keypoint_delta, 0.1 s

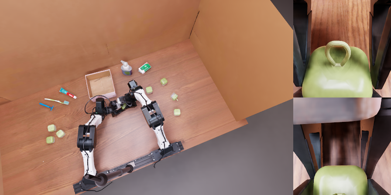R -159 1389 373, -59 77 -25, -35 3 94, 48. L -177 1417 367, 86 41 31, 35 -2 -94, 44. Camera 1429, 0 95 30, 100 0 0

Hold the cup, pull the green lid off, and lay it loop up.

R500500500498500507502500495 L499501500495501513503500491
